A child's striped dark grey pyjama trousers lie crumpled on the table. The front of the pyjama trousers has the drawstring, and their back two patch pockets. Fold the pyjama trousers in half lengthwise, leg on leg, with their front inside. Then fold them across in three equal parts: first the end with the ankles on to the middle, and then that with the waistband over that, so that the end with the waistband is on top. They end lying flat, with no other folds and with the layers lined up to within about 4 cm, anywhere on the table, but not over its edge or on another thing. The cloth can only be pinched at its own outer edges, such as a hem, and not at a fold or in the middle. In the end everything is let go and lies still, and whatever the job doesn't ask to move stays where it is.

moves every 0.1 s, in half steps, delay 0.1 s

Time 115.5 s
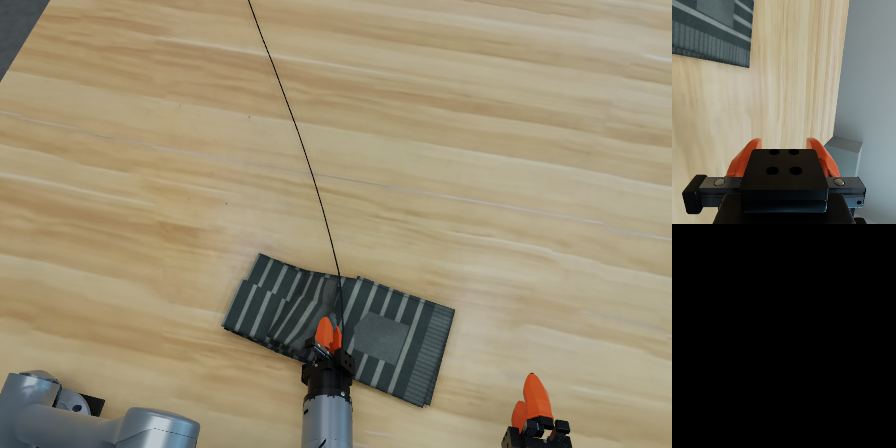C567 R560691274513553584491585448045 L497719302501543590440429535013

L500500500500500500508
hold
hold
hold
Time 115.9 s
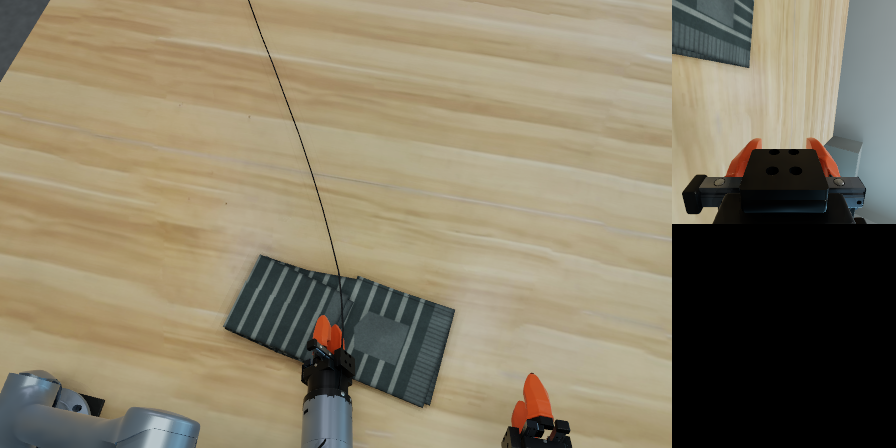C567 R560691274513553584491585448045 L497719302501543590440429535021

L500496498500500500516
L499492496500500500516
L502468486500500500517
L502446475500500500509
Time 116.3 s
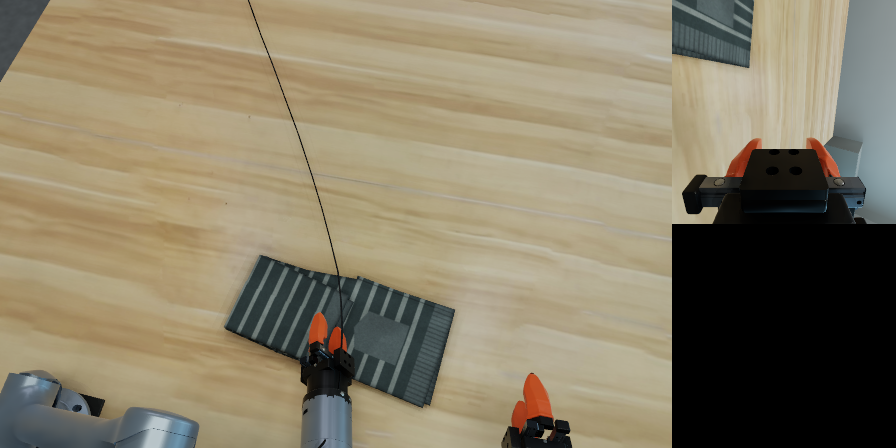C567 R560691274513553584491585448045 L497718302501543590440428535038

L505436469500502498505
L503438469
L503464481
L503490493
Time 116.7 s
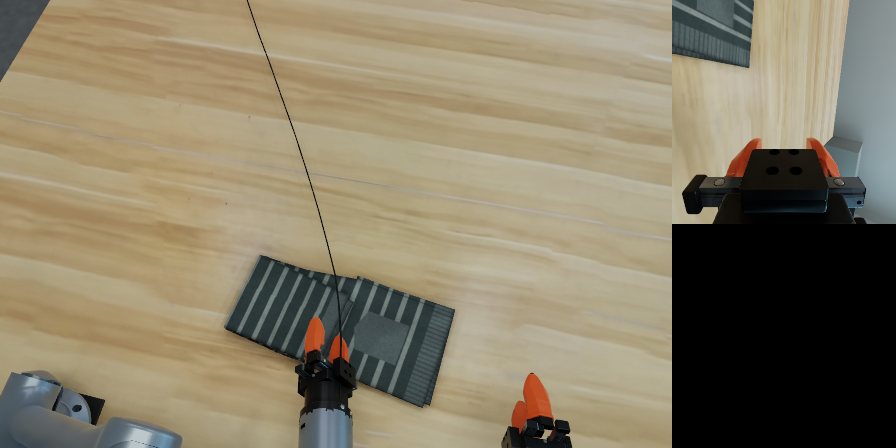C567 R560691274513553584491585448045 L497706296501543590440428535045

hold
hold
L504504497498496498500
L513520496488490492500
L527540493475482486500
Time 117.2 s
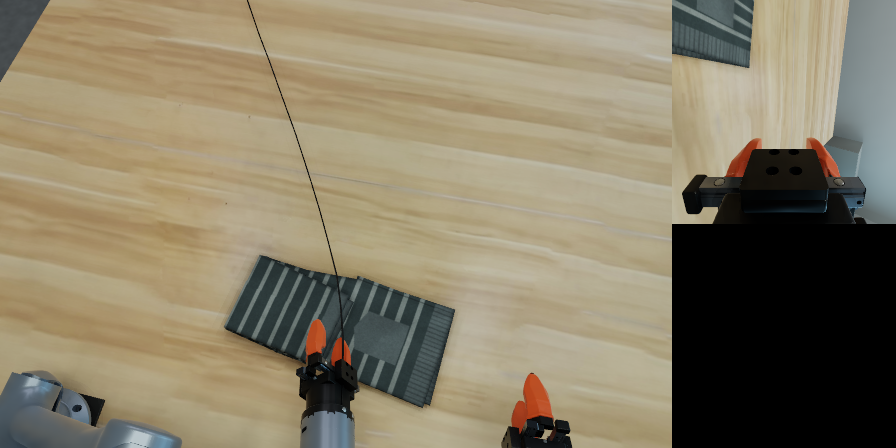C567 R560691274513553584491585448045 L498707295500545589438430536045

L545554490464476478500
L564562485459472470500
L580562480454472467500
L596554480452474466500
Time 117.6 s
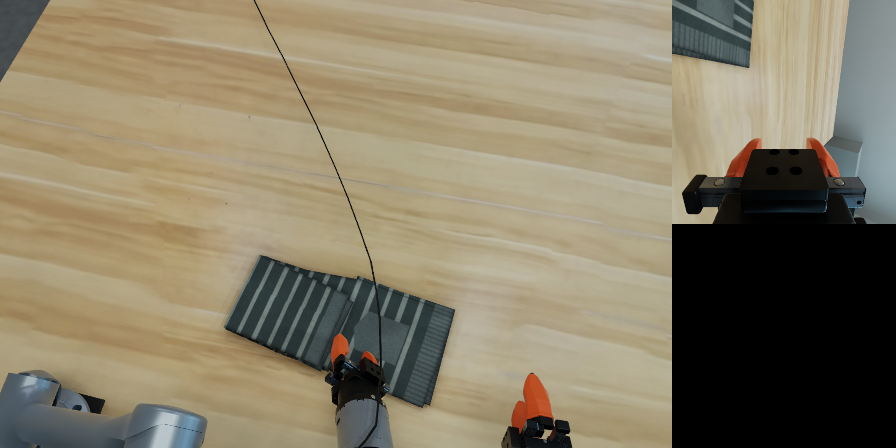C567 R560691274513553584491585448045 L508718292496569573421453540045

L605540482453478463500
L603528485458482465500
L591514489464486469500
L574504496474490476500
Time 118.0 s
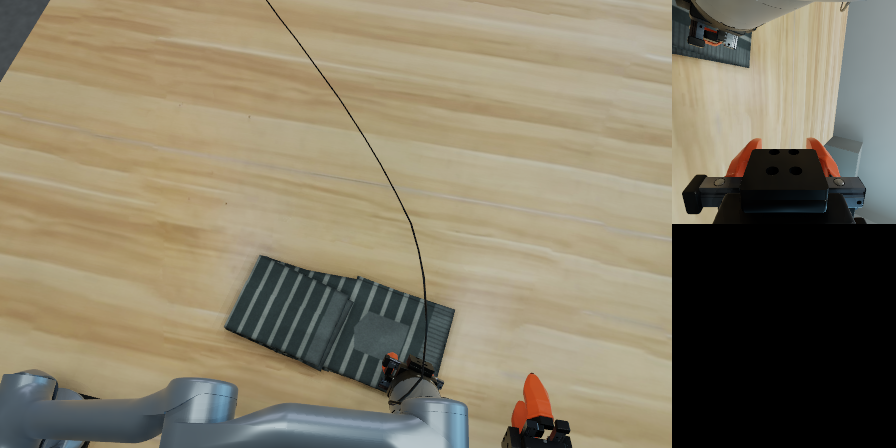C567 R560691274513553584491585448045 L529726287507589546408488537045

L544502499483494485500
L518502501493498495500
hold
hold
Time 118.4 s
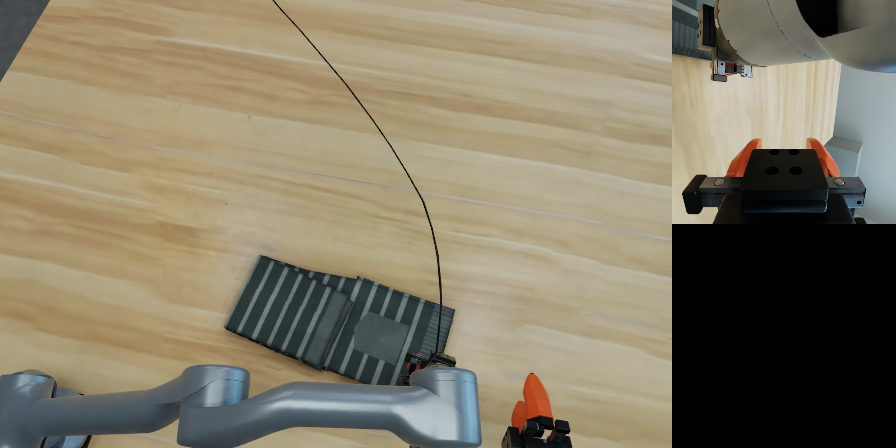C567 R560691274513553584491585448045 L537726286514592537406500534045

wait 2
L500504500
L500508500
L500510500
L498510500
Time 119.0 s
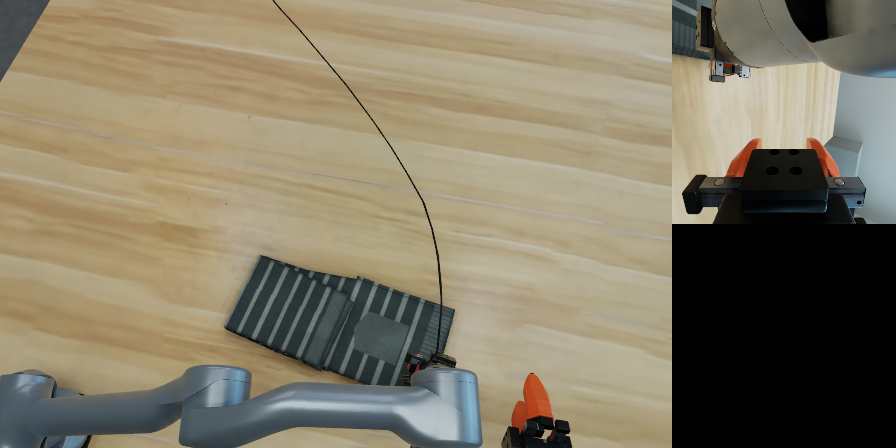C567 R560691274513553584491585448045 L537727286514592537406500535045

L500508500
L500508502
L500508502
L500506500
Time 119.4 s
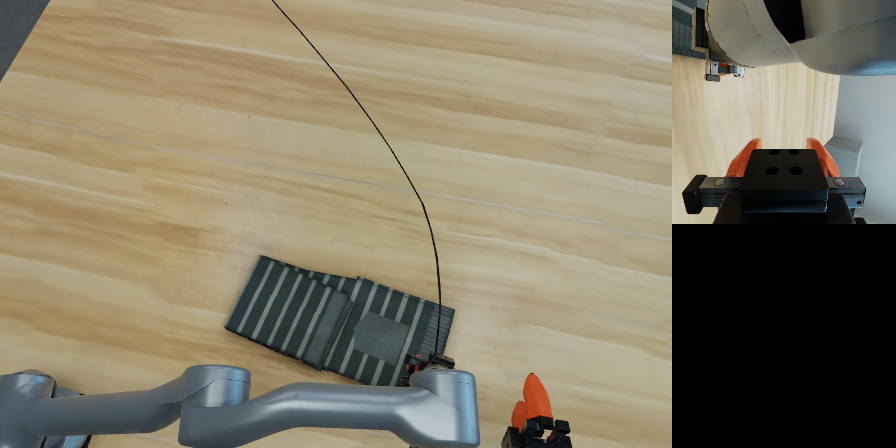C567 R560691274513553584491585448045 L537729286514592537406500535045

L502504500
L504506499
L502510498
L504510497
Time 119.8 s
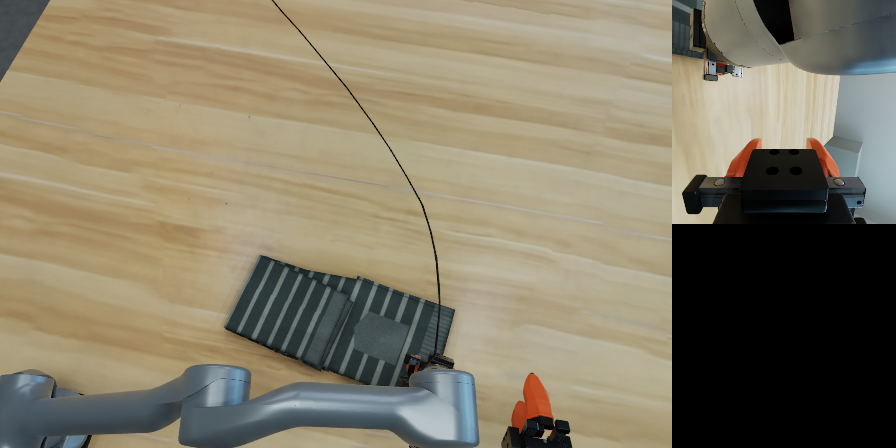C567 R560691274513553584491585448045 L537730286514592537406500534045

L502508498
L502508500
L502508500
L502510498
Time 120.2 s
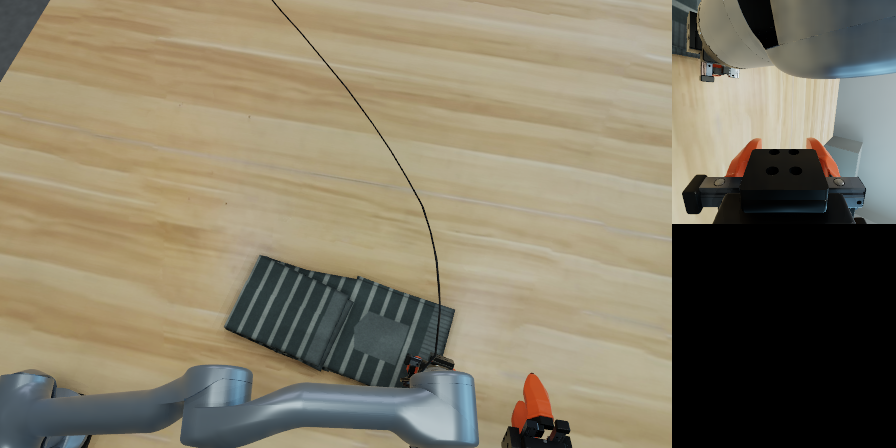C567 R560691274513553584491585448045 L537732286514592537406500534045

L500508498
L500500500
hold
hold
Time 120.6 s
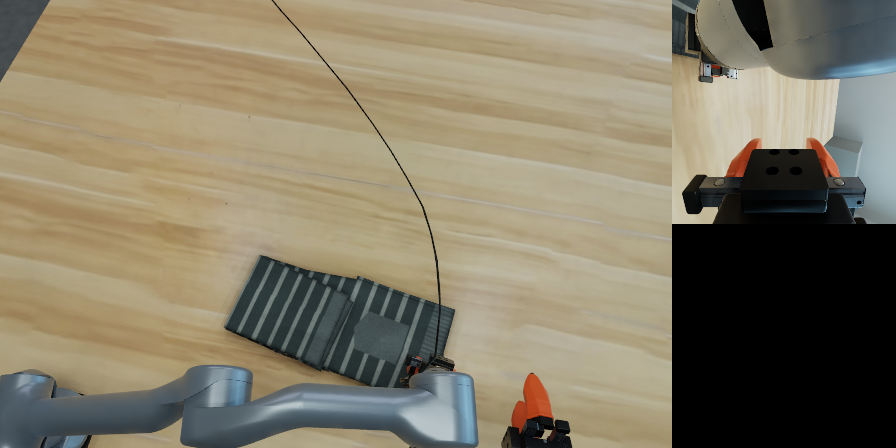C567 R560691274513553584491585448045 L538732286514592537406500535045

hold
L500502500500500500460
L500502500500500500460
L500502500500500500469
